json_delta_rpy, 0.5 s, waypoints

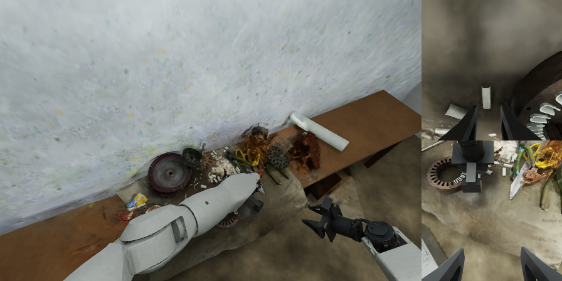R 392 -289 195, 49 59 -65, 77 -64 0, 55. L 527 -56 23, 12 14 -98, -77 64 0, 23. Base. Camera 160 59 958, 60 1 -80, 0 -100 -1

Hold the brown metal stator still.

{"right": {"rotation": {"roll": -0.1, "pitch": -0.1, "yaw": 0.1}, "grip": 0.61}, "left": {"position": {"x": -10.9, "y": -19.2, "z": -0.3}, "rotation": {"roll": 10.1, "pitch": -8.3, "yaw": -1.3}}, "base": {"forward": 0.0, "left": -0.2, "turn_left": 0.0}}
